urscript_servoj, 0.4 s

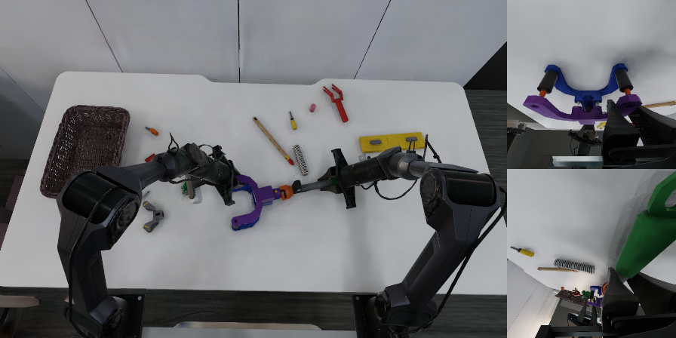R joints -6 117 -55 53 41 23, 339 -218 28, 10 55 -83, -94 -21 -25, 22. L joints -28 117 -64 -51 27 -88, 336 36 59, 12 -49 -86, 97 24 0, 24. Camera -9 15 903, 41 -3 -91, -1 -100 3
servoj([-0.1024, 2.0491, -0.9619, 0.9170, 0.7176, 0.4064]) # right
rq_move(199) # right
servoj([-0.4881, 2.0477, -1.1101, -0.8967, 0.4772, -1.5272]) # left
rq_move(193) # left

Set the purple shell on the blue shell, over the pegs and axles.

rq_move(255) # right
servoj([-0.4815, 2.0512, -1.1126, -0.8966, 0.4823, -1.5239]) # left
rq_move(255) # left
